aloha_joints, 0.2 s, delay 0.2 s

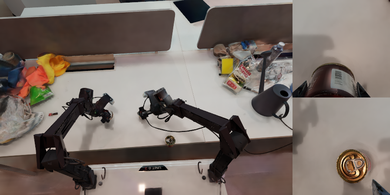R joints 40 98 68 -20 -17 22, 318 19 100, 27 61 -75, 46 -76 -46, 87. L joints -2 90 60 -42 21 43, 330 231 71, 24 -38 -89, -75 -66 8, 52. Camera -89 20 911, 52 -1 -85, -5 -100 -2
[-0.034, 1.575, 1.053, -0.740, 0.368, 0.751, 0.59, 0.705, 1.709, 1.183, -0.343, -0.292, 0.382, 0.99]

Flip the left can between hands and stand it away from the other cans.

[-0.099, 1.674, 1.173, -0.873, 0.193, 0.662, 0.42, 0.781, 1.754, 1.243, -0.455, -0.096, 0.311, 1.00]
